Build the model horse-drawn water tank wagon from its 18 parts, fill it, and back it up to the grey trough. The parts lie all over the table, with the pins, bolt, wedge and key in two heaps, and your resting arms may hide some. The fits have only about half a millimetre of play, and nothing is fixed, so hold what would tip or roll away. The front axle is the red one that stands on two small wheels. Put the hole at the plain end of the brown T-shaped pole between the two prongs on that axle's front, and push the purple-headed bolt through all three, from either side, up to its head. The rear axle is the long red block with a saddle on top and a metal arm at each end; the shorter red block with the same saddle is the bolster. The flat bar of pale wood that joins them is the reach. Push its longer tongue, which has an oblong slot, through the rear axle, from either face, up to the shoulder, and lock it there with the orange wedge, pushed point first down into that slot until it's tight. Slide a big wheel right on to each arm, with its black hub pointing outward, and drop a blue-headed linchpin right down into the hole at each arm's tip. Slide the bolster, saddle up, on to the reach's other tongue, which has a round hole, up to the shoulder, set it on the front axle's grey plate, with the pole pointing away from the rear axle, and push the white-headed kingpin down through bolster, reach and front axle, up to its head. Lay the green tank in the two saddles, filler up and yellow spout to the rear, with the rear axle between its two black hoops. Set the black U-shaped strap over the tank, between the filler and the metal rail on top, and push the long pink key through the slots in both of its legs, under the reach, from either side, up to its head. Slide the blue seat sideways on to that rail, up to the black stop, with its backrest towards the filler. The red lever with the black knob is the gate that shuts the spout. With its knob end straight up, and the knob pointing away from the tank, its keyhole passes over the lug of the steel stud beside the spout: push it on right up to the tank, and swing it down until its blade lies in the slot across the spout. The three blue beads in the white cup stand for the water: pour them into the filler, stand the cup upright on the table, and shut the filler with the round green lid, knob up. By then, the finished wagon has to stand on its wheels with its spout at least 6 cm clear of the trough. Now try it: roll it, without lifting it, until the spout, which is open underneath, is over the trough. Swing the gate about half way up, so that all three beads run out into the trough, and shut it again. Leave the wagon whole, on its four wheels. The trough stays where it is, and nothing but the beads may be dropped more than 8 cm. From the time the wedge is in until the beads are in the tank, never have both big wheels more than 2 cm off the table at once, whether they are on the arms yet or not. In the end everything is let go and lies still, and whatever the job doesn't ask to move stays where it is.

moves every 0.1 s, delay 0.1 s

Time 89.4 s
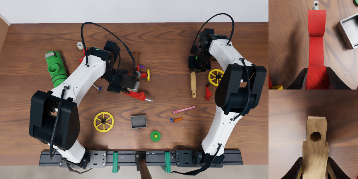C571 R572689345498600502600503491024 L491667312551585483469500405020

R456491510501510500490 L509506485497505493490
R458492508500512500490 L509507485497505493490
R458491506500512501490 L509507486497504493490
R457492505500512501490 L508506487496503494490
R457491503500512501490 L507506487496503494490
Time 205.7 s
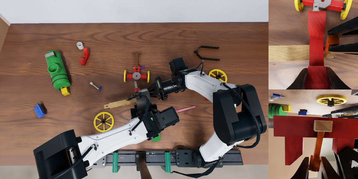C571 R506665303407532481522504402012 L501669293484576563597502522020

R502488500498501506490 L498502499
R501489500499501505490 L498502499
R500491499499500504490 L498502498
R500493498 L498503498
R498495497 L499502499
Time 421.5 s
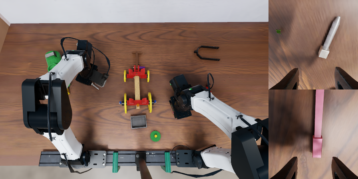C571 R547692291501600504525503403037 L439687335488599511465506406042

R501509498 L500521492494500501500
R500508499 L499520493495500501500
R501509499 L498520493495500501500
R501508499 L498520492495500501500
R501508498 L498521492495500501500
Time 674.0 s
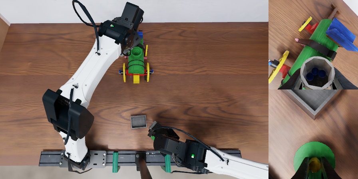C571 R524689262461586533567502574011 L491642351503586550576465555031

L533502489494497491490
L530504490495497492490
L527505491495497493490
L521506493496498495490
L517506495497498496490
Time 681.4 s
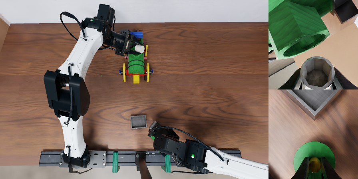C571 R524689262461586533567502574011 L503646347582557502528457586031

L500498501
L500498501
L500498501
L502496500504500504490
L504495498506501508490
L505495498508501512490
L504493499510501513490
L506494498512501515490
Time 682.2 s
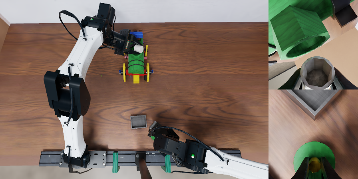C571 R524689262461586533567502574011 L502646348578562504530458586031

L505493497513501517490
L503490497515501519490
L502484498517501519490
L501481499518501519490
L501478499519501519490
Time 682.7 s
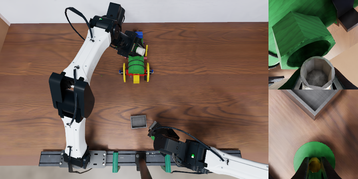C571 R524689262461586533567502574011 L504650347563577509540458581031

L500478499519501520490
L499478498518501520490
L498477499519501521490
L497476500520501522490
L497475501521501524490
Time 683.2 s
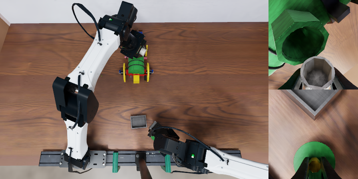C571 R524689262461586533567502574011 L505649346543588520552458574031

L496474501521501524490
L495474501521500524490
L493474502521500524490
L492474502518500520490
L492473502516500516490
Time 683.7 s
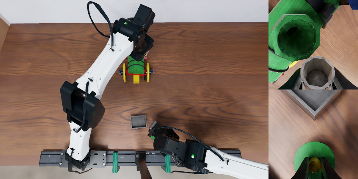C571 R524689262461586533567502574011 L507649346521592532564462567031

L492474502513500510490
L493476501510500507490
L496477500509501504490
L498477499508501503490
L499477498507501502490
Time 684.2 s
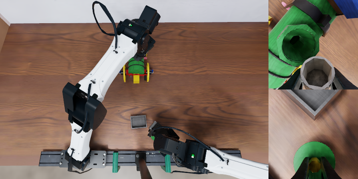C571 R524689262461586533567502574011 L505648347512592538567465565031

L499477498507501501490
L500479498506501501490
L499486499504501501490
L500495500
hold
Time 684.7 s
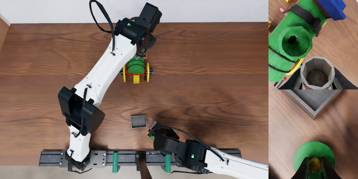C571 R524689262461586533567502574011 L504642347511589544569462562031

L500503500
L501503500
L501503499
L501503500
L500503500
L500503500
L500503500
L500503500
L500503500
L489503490502500502490
L478504480505501505490
L476502478504501505490
L471500479507501507490
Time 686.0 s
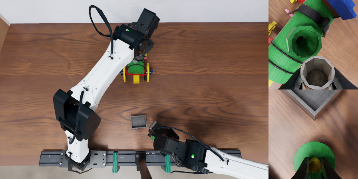C571 R524689262461586533567502574011 L500644342509589545570463561031

L469507480509500508490
L471512482506500509490
L470516483507500511490
L469519483509500512490
L473517484506500511490
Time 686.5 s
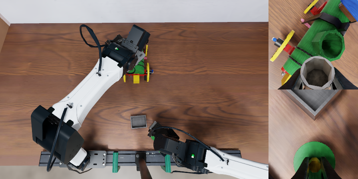C571 R524689262461586533567502574011 L491648336502584555574462556031

L472518484506500512490
L470520486509499512490
L474519486506499511490
L472521486506499513490
L471524487508499513490
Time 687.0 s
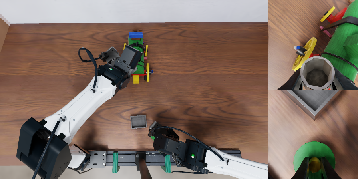C571 R524689262461586533567502574011 L482655331493578562578466552031

L475520487505499512490
L473523487505498514490
L473524489508498514490
L473524487506498513490
L470528488505497516490
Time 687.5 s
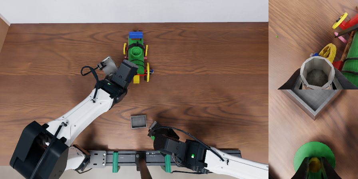C571 R524689262461586533567502574011 L474666327482571568582473550031

L469528491507496517490
L469529490506496517490
L464535490504495519490
L461539492503494521490
L465535491500494519490
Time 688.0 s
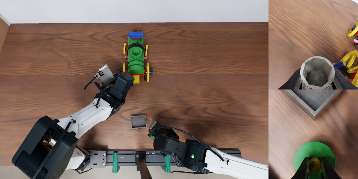C571 R524689262461586533567502574011 L466674327470557577584477550031

L465533493499494519490
L465529498501493517490
L463531501500492518490
L462532501498492518490
L466526503498493516490
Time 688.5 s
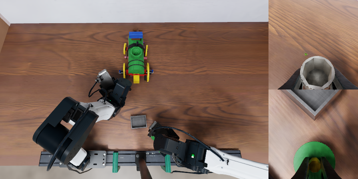C571 R524689262461586533567502574011 L458684330457547577584488554031

L469523503497494514490
L477516499496496511490
L482512501497497508490
L486509505499497506490
L486511506499496505490
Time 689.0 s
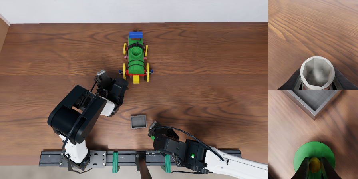C571 R524689262461586533567502574011 L452689332450543575583498556031

L487511506499496504490
L488508503499497503490
L489507501499497503490
L490508499499497502490
L491509499500497502490
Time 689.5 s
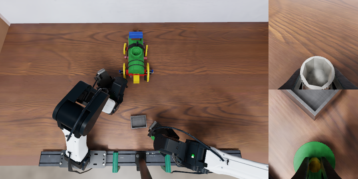C571 R524689262461586533567502574011 L451691334448542574582500557031

L491510499500497502490
L491511498500497502490
L491510498499497502490
L491508498
L491506498
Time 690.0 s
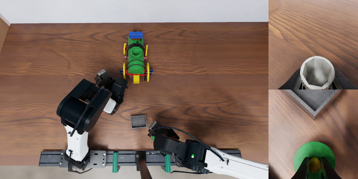C571 R524689262461586533567502574011 L451694334448542574582501557031

L491505498
L491505498
L491505498
L491505498
L493503498
L495501498
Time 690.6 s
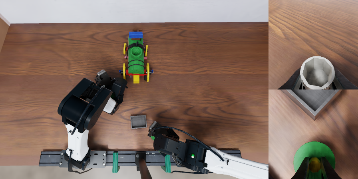C571 R524689262461586533567502574011 L450695334446542573581502559031

L497501499
L498501499
L499501498
hold
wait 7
R499485504500502500490 L500501499500501500530
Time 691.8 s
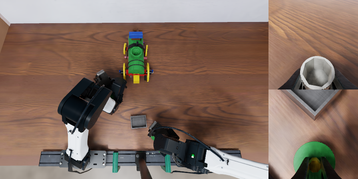C571 R524689262461586533567502574011 L449695334445541573581502559031

R498471508499503501490 L500501499500501500530
R493460512500503503490 L500501500500501500519
R487456516501503505490
R486459518500502503490
R486461519500502502490
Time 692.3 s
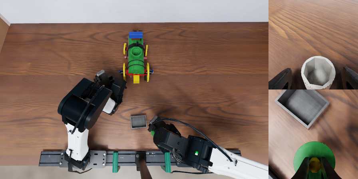C571 R522676268462586535572504569011 L449694334446541573581502559059

R485464522500502501490
R485468524499501501490
R484468526499501501490
R484471527499501501490 L502499499
R484473528 L504496498
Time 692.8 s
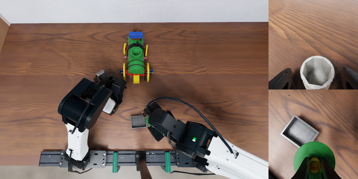C571 R515662279463585536576506564011 L449695334446541574581502559059

R485474529500501501490 L505493498
R485476531 L507488496
R485478533500501501490 L509481496
R486480534 L510476495503499498500
R487482535500501501490 L511474496505499498500
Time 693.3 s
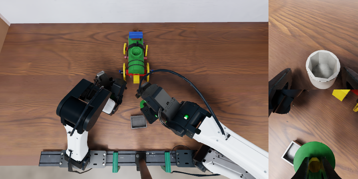C571 R509653293463585538579507561011 L449694331445544571581507558059

R488483536 L510474498506499497500
R488484536500501501490 L508476497505499498500
R492490523 L506481497505499498500
R493491524 L506483499505499498500
R493490529499500501490 L505487500505499499500
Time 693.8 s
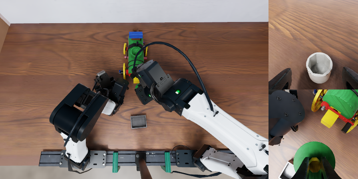C571 R505648307463584540581508558011 L451690330446544572581505558059

R491488538 L505487501505499499500
R494493524 L505487501504499499500
R494494524500499500490 L505487501504500499500
R494493529500500500490 L504489501504500499500
R494493534 L502493501
